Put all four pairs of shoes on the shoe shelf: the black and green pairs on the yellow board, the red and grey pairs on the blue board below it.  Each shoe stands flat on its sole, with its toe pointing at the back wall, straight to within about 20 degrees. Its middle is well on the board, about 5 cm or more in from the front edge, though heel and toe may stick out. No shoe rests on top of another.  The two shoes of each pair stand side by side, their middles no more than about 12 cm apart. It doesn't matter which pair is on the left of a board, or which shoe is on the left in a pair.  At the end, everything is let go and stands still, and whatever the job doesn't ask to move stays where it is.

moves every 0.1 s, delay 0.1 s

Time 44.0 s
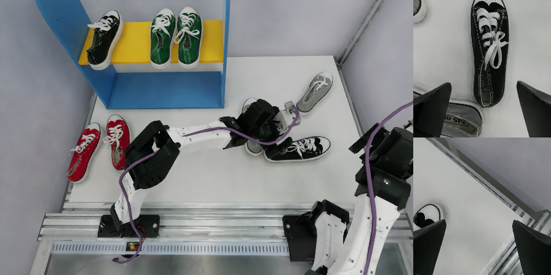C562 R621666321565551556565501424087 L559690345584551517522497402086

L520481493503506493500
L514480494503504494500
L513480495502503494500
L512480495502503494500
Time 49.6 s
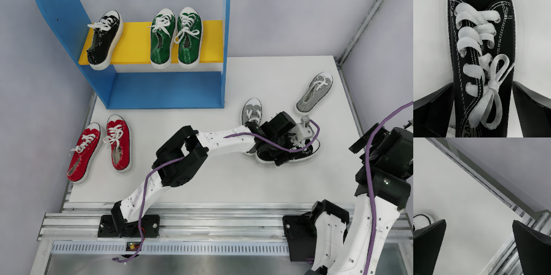C562 R621666321565551556565501424087 L559706341566572521531499405074

L430410518508473488490
L430416522509472488490
L428425520508472490490
L423433517507473492490
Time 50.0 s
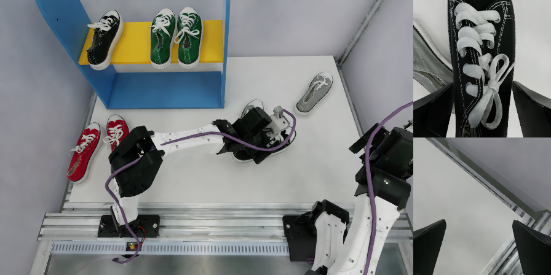C562 R621666321565551556565501424087 L538691341562571535549500413074

L420438514506473494490
L419442511505473495490
L419444509505473496490
L418446507505474496490
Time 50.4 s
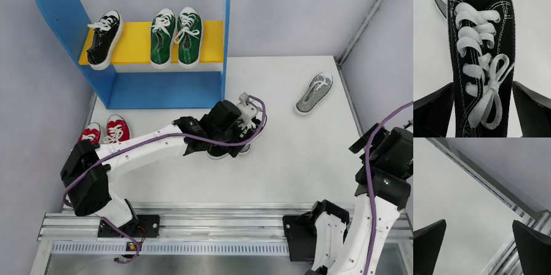C562 R621666321565551556565501424087 L514677342552569550568503427074

L417449506505474497490
L416451505504474497490
L416452504504475498490
L417454503504475498490
